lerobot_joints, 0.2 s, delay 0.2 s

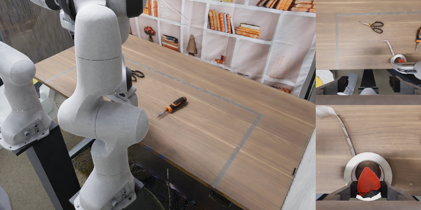R joints 25 12 12 -159 -15 171 96, 284 -7 60, 1 1 -100, 0 -100 -1, 38. L joints -1 -38 -1 -159 -1 120 46, 323 242 303, -2 0 -100, -3 -100 0, 78. Camera -321 -679 845, 60 45 -66, 60 -80 1
{"right_j1.pos": 24.5, "right_j2.pos": 12.1, "right_j3.pos": 12.3, "right_j4.pos": -159.4, "right_j5.pos": -14.7, "right_j6.pos": 171.3, "right_j7.pos": 95.9, "right_grip.pos": 48, "left_j1.pos": -0.7, "left_j2.pos": -38.4, "left_j3.pos": -0.5, "left_j4.pos": -159.2, "left_j5.pos": -0.6, "left_j6.pos": 119.5, "left_j7.pos": 45.6, "left_grip.pos": 100}

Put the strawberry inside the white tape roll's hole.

{"right_j1.pos": 29.8, "right_j2.pos": 17.3, "right_j3.pos": 6.3, "right_j4.pos": -157.6, "right_j5.pos": -18.7, "right_j6.pos": 174.8, "right_j7.pos": 99.5, "right_grip.pos": 41, "left_j1.pos": -0.7, "left_j2.pos": -38.4, "left_j3.pos": -0.5, "left_j4.pos": -159.2, "left_j5.pos": -0.6, "left_j6.pos": 119.5, "left_j7.pos": 45.6, "left_grip.pos": 100}
